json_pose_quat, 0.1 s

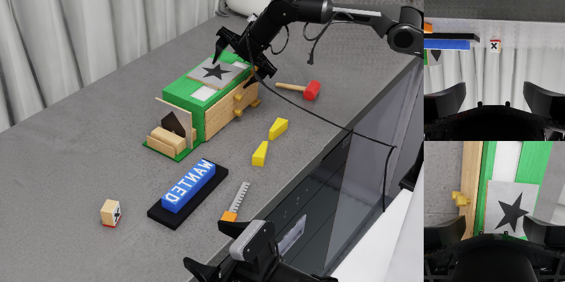R 470 -136 127, 49 11 -87, 84 20 50, 88. L 184 303 105, 99 2 -14, -2 100 -3, 89. Camera -188 752 806, 49 -60 -63, -78 -63 0
{"right": {"position": [0.470, -0.136, 0.127], "rotation": [0.163, 0.599, 0.758, 0.199], "gripper": 0.088}, "left": {"position": [0.184, 0.303, 0.105], "rotation": [0.657, -0.018, 0.754, -0.005], "gripper": 0.089}}

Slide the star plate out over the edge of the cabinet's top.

{"right": {"position": [0.467, -0.134, 0.120], "rotation": [0.148, 0.606, 0.758, 0.192], "gripper": 0.089}}
